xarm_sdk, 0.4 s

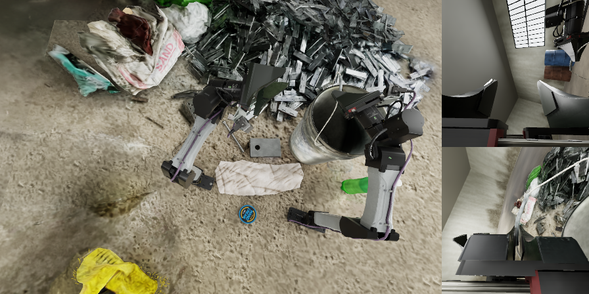R 390 -89 511, 72 69 -3, 24 -30 -92, 6. L 267 115 640, 3 -93 36, 32 -33 -89, 87. Camera -59 170 1058, 25 7 -97, 34 -94 2
right.set_servo_cartesian([390.0, -89.1, 510.5, -91.9, -22.5, -45.8])
right.set_gripper_position(59)
left.set_servo_cartesian([267.3, 115.0, 639.9, -68.2, 16.9, -171.6])
left.set_gripper_position(850)

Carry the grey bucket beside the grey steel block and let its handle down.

right.set_servo_cartesian([383.2, -37.9, 471.6, -104.6, -31.5, -36.7])
right.set_gripper_position(0)
left.set_servo_cartesian([267.2, 114.9, 639.8, -68.3, 16.9, -171.7])
